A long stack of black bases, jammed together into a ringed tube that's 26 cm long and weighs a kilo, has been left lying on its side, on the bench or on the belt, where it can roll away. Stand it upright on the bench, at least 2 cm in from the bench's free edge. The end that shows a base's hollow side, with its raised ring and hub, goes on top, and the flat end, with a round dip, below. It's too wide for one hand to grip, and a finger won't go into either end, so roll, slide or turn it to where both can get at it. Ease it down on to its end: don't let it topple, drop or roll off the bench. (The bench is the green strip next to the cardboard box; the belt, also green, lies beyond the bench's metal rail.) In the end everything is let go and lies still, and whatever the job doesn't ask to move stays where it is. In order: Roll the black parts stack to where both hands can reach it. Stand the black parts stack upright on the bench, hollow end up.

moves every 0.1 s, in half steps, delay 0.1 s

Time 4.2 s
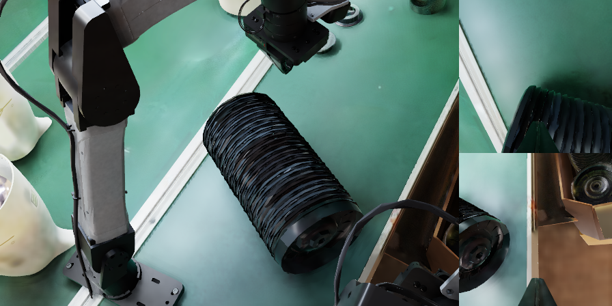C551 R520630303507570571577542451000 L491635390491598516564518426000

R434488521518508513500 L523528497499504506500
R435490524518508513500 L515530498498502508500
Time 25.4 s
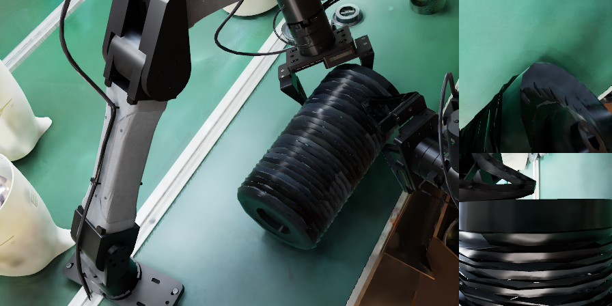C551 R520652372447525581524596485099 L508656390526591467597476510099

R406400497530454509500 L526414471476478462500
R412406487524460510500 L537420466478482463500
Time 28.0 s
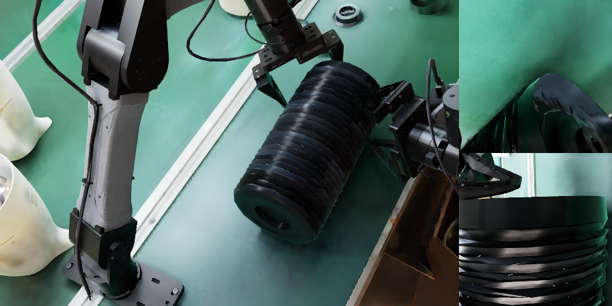C551 R517655377436528572523596483099 L499659398530591471595476521099

R501492479 L489488503
R498490485 L489486503
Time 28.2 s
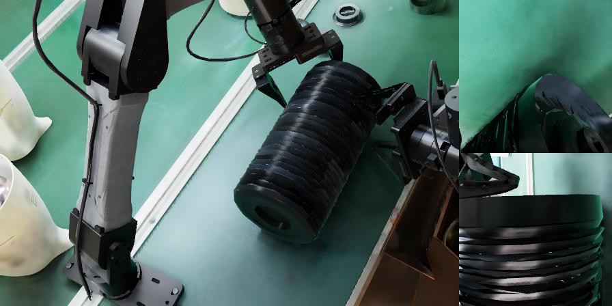C551 R517655376436529571523596482099 L499659398530591471595476522099

R494486490 L493486503
R494484494 L497486501
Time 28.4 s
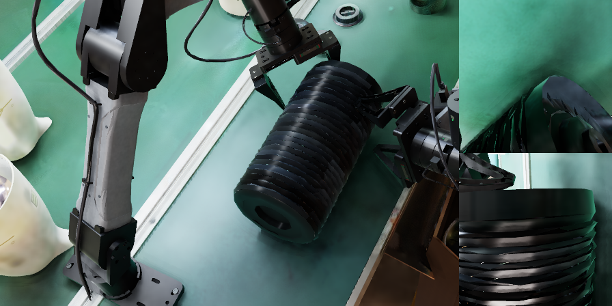C551 R517656375435529570523595481099 L498659398529591470595477523099

R495484497 L500486500
R496486500 L502488501
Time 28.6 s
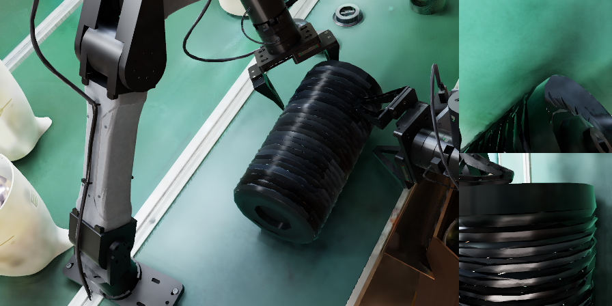C551 R517655374434529570523596482099 L498658398530591470595477523099

R497492501 L502494501
R497496501
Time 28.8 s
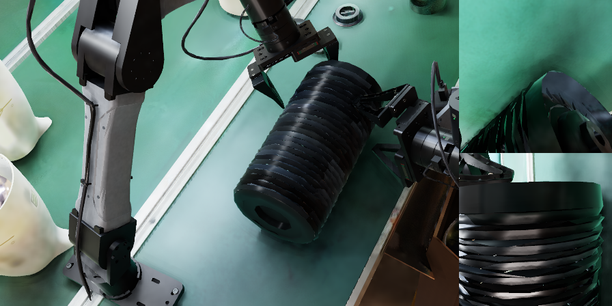C551 R517654374434529570523596482099 L498657398530591471594476523099

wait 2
R493500508504508498500 L514500492499496502500
R488500512507516497500 L526500483497492501500
R473498507507508497500 L549490469491494492500
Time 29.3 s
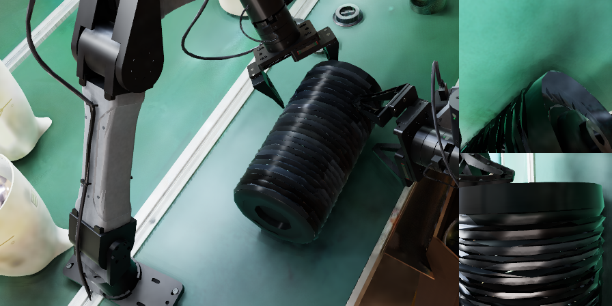C551 R517654375435528571523596483099 L498657398530591471594476523099

R450500494504498500500 L565478457487496483500
R435484487509488505500 L579464449481498473500
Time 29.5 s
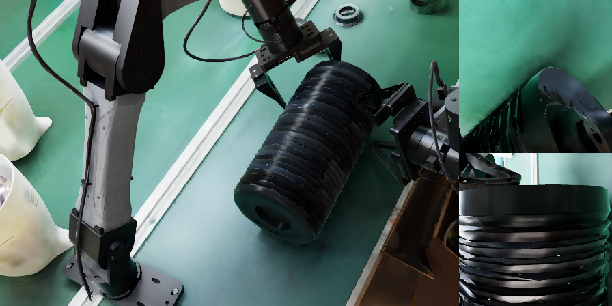C551 R516653374436527572523596484099 L500657396531590470594476525099

R431466487514484508500 L583452447478500466500
R442452491518486509500 L575446449480500467500
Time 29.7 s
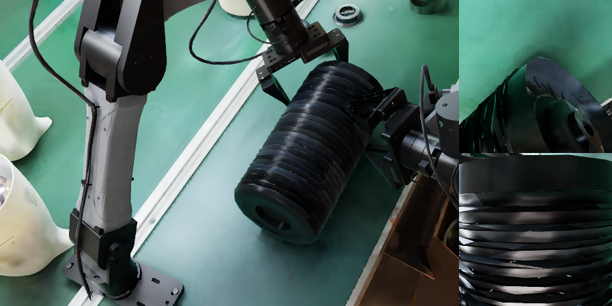C551 R514653373435527571523596485099 L502656395533589469593475525099

R441434493525486508500 L573438448481500465500
R441418490531486507500 L572428443484500465500
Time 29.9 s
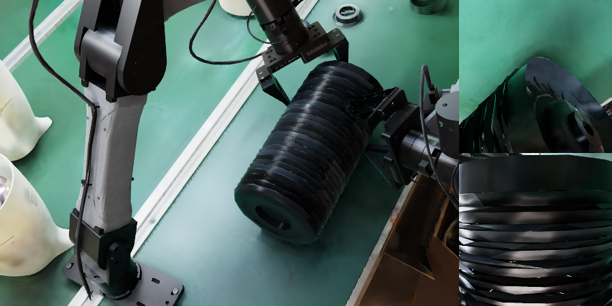C551 R514653373436527572523596485099 L502656395533589469593474525099

R439404485536484505500 L567418438485502463500
R437398476538482502500 L563412430485504463500
